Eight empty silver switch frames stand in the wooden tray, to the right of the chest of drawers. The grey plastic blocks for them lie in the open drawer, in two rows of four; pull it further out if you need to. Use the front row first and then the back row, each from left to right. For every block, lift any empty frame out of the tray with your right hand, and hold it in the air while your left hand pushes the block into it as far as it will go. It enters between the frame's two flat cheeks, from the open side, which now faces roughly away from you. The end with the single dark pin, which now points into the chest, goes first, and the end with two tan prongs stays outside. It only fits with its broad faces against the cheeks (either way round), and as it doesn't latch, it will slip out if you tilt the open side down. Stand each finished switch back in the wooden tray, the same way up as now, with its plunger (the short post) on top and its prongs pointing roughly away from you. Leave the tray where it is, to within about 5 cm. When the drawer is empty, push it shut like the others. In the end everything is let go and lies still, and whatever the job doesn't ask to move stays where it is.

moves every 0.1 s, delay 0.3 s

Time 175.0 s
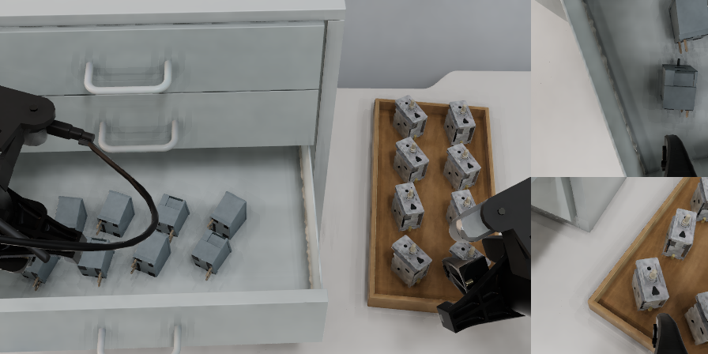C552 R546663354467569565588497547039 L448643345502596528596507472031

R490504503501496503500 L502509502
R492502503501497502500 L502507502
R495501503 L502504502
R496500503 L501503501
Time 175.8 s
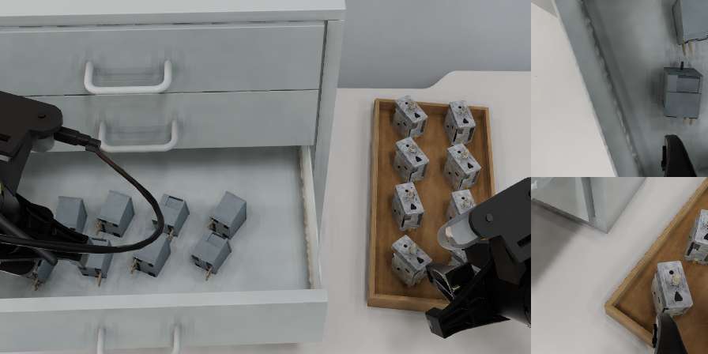C552 R543666355462568563586500551039 L448646346501596526596507472031

R497499502 L501502501
R497499502
R497499502
R497500502
R498500502
R498500501
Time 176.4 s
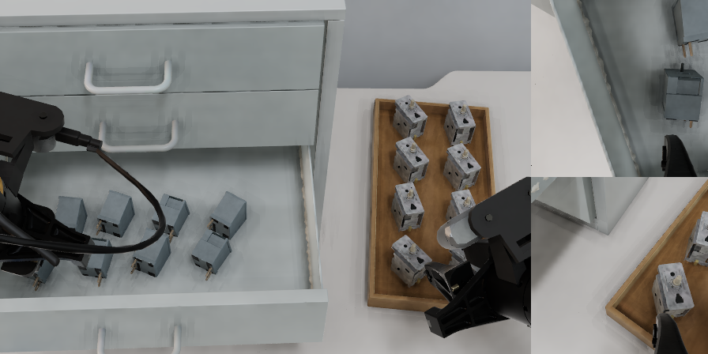C552 R543666355462567563586500551039 L448646346501597526596507472031

R498499501
R498499501
R498499501
R498499501
R498499501
R498499501
R498499501
R494506508 L500510503497501501500
R490512516501497501500 L499520506495501501500
R490511514 L499518506496501501500
R491511513 L498516505497500501500
R491511512 L498512505
R492510510 L498510505499500500500
R493510509501498500500 L497510504498500500500
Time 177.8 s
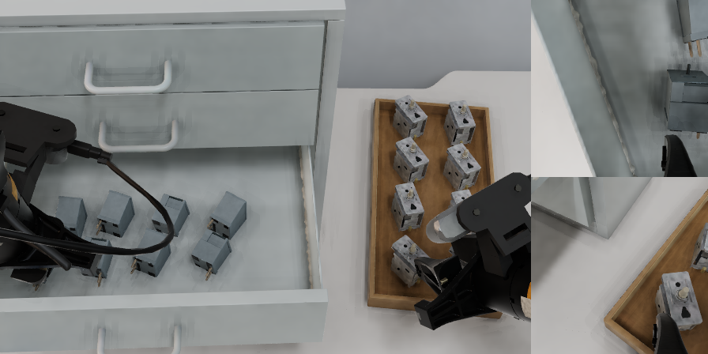C552 R541669358460567563585501553039 L448652346499598521596507471031

R494509508 L496510503
R495508507 L496509503
R495505505 L497505503499500500500
R496505504 L498503501
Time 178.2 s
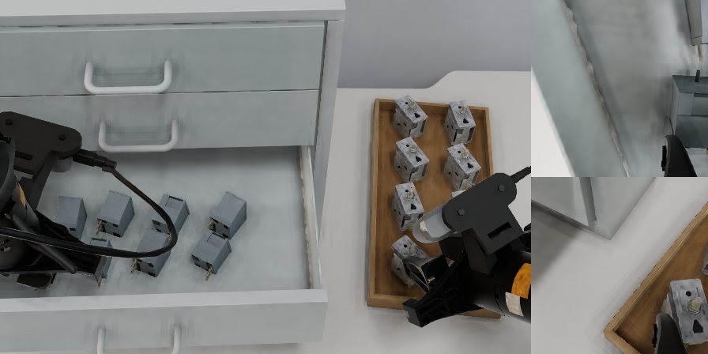C552 R539673361459567562584501554039 L448656347499598519596507471031

R496506505
R496507505
R496506505 L498499501
R497503504 L499499501
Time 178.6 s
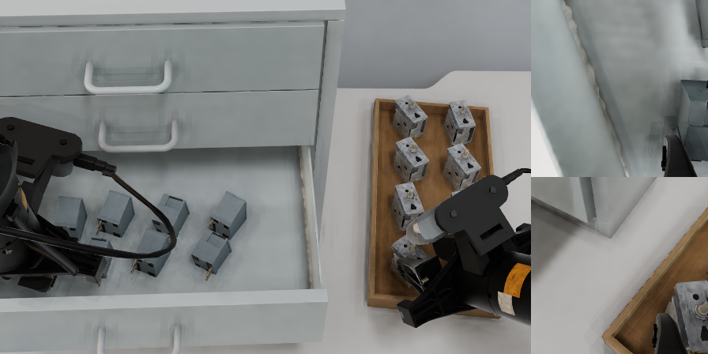C552 R538676362459567561584501555039 L448658348498598518596507472031

R497500503
R498499502
R498499502
R498499502
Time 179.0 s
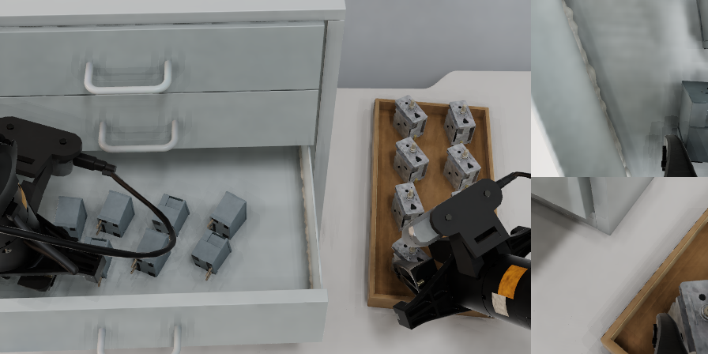C552 R538678363459567561584501555039 L448658348498598518596507472031

R498499502
R498499502
R498499502
R498499501
hold
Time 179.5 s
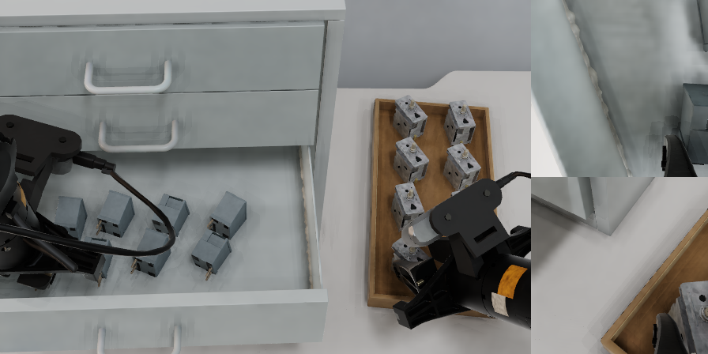C552 R538678363459567562584501555039 L448658348498598519596507471031

hold
hold
hold
hold
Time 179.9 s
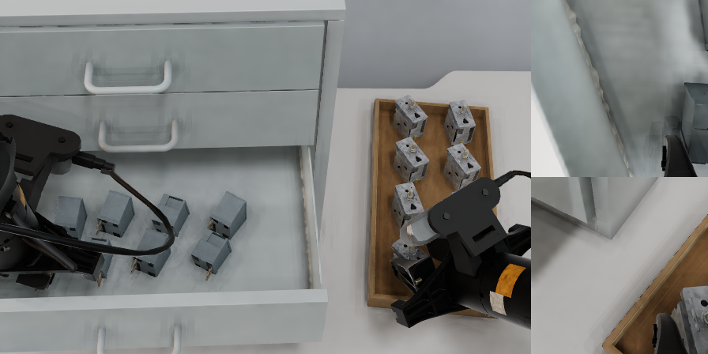C552 R537678363459567562584501555039 L447658348498598519595507471031

R500500500500500500461 L500500500500500500469
R500500500500500500461 L500500500500500500469
R500500500500500500477 L500500500500500500481
R500500500500500500479 L500500500500500500481
R500500500500500500479 L500500500500500500481
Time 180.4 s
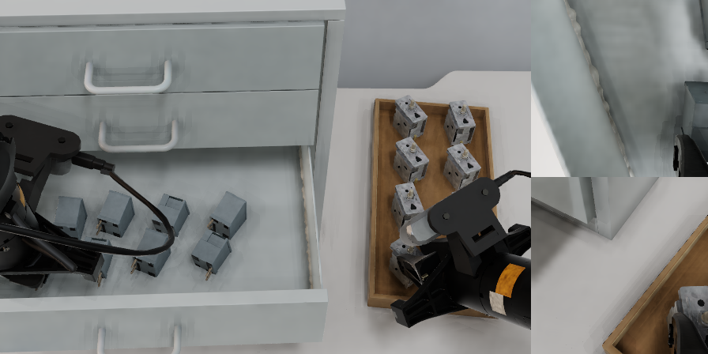C552 R537678363459567562584501555022 L447658348498598518596507471020

R500500500500500500479
R501481499502500502490 L502479499504500499490
R502462497505500504490 L504459499507501498490
R499443495511499505490 L505445497510503498490
R496433494515497505490 L507441496511505498490
R491439494516496503490 L508456495509508500490
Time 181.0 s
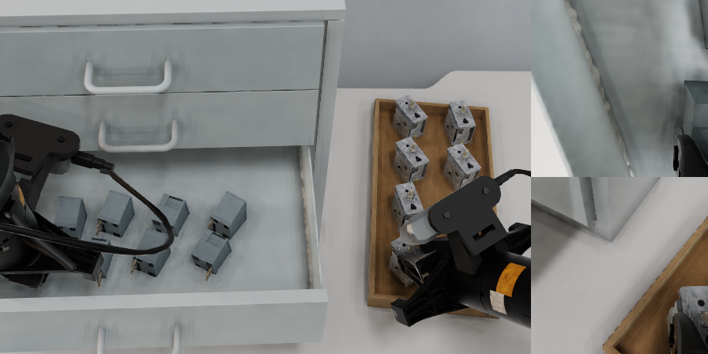C552 R537677364459566562584501555022 L447658348498598518596507471020

R487447493515495500490 L507470496506511503490
R484454492514494499490 L506479496505512505490
R487467493510495499490 L504485497504510504490
R485469492510495499490 L503486498504511505490
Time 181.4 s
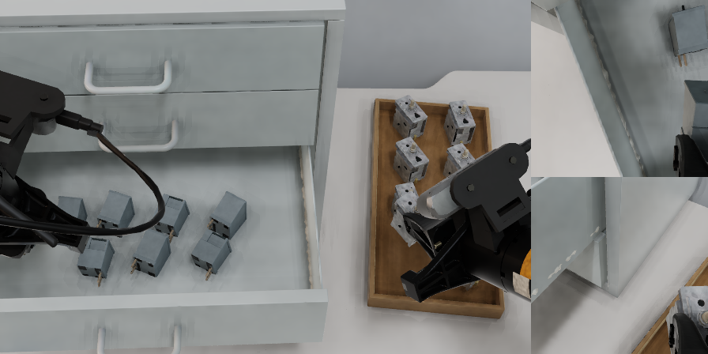C552 R535656363454553571582496557022 L449641347501596528594508468020

R482467490511495499490 L503486499505513506490
R478463487513493499490 L504485498505515507490
R483470490510495499490 L503486499505512505490
R481471488511494499490 L503486499504512505490
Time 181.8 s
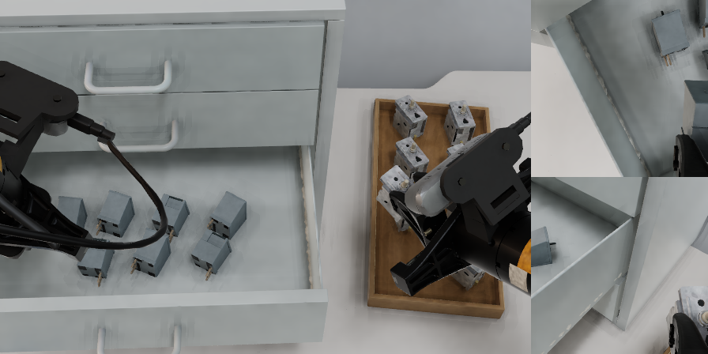C552 R530645361450545574578487561022 L450638346501596530590513457020

R478471485511493499490 L503486499504513506490
R474469482513492499490 L504485498505515507490
R481476486510494500490 L504487499505512506490
R480478485511494500490 L503486498505512506490
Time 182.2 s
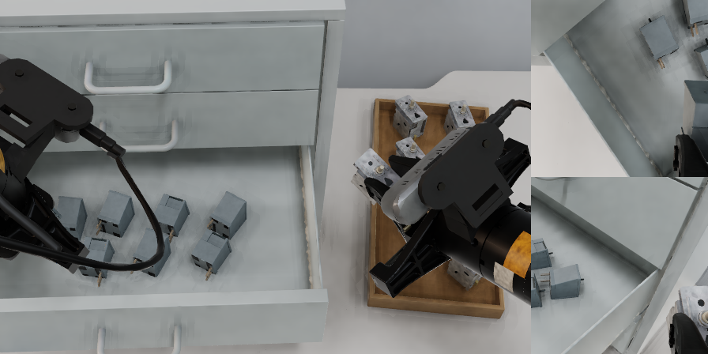C552 R524636358446538575574479564022 L451636345500595532583518447020

R477477482512493500490 L503486498505513507490
R472474478514491499490 L504485497505515507490
R470475476515491499490 L504484497505516508490
R469477474515491499490 L504484497505517508490
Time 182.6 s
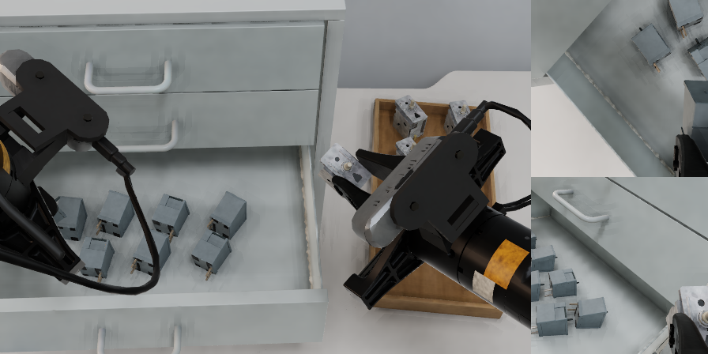C552 R515628353439529574567469567022 L452633345498594535573525436020

R470480474515491499490 L504484497505516509490
R470482473515492499490 L504483497505516509490
R470484471515492499490 L504483497505516509490
R471486472515492499490 L504483497505516508490
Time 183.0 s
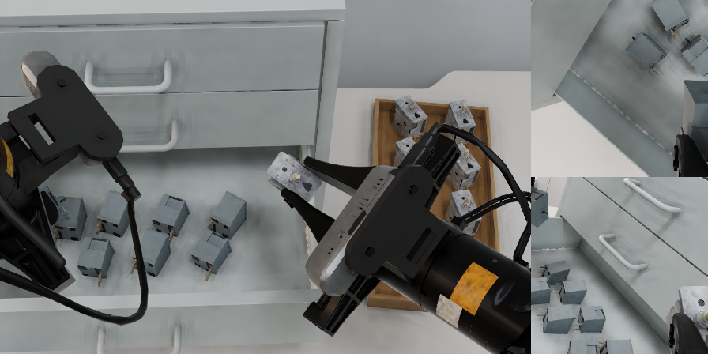C552 R504622346431520570558457569022 L453630343497593537559532425020

R472490471516493498490 L504483498506516508490
R472494470516494498490 L504483498506517509490
R473498471515495497490 L504484497506516508490
R484500482510497498490 L504483496506518510490
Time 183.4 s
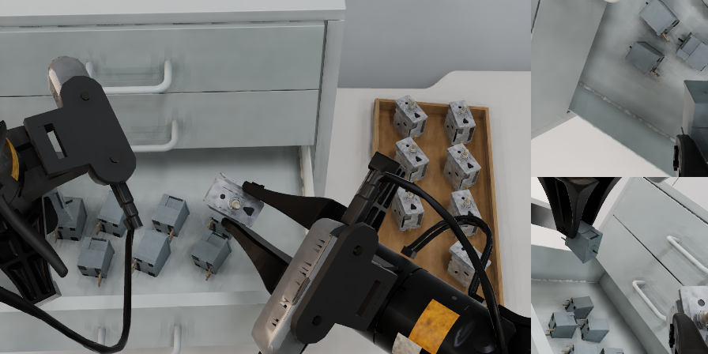C552 R494618338425511566551446567022 L454628342496592540544538418020

R494500492505499499490 L505481495506520511490
R500501498 L505481495506522513490
R502501500 L505481494506522514490
R502502500 L505479495507522514490
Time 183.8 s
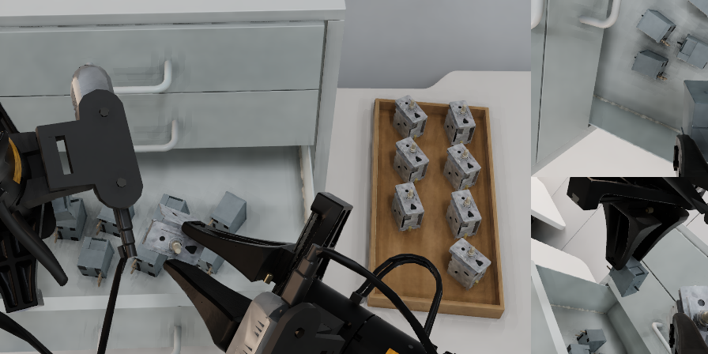C552 R484616328421502561544433560022 L456624341496589545522545413020

R502502500 L506479495507522513490
R502502500 L506479495508522513490
R502502499 L506479495508522514490
R502502500 L506479494508522514490
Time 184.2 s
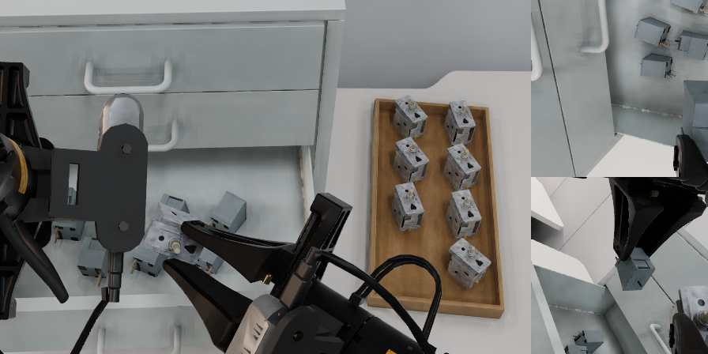C552 R484615328421502561544432559022 L458620339495586550493550414020

R502502500 L506481494507522515490
L506482493507522515490
L506483493507522515490
L508485493507521513490
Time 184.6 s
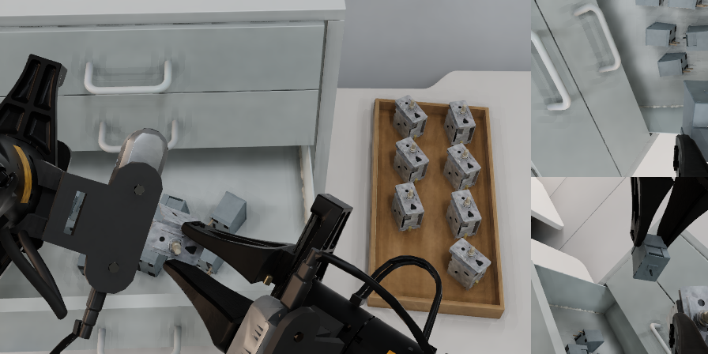C552 R484616328421502561544432559022 L460615338496582557466552422020

L510488493507519513490
L511494494506514509490
L511498496504508505490
L510500497503505502490
